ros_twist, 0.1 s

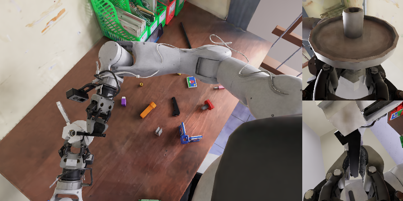R 446 -81 288, -2 97 -26, -37 -24 -90, 16. L 515 -64 223, 24 -96 16, 96 26 10, 28. Camera 229 -14 903, 12 -34 -93, -94 -34 0

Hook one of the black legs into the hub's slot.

right_twist: {linear: {x: 0.002, y: -0.001, z: -0.006}, angular: {x: 0.00, y: 0.00, z: 0.00}}
right_gripper: {position: 0.000}
left_twist: {linear: {x: -0.010, y: -0.008, z: 0.009}, angular: {x: 0.00, y: 0.00, z: 0.00}}
left_gripper: {position: 0.000}
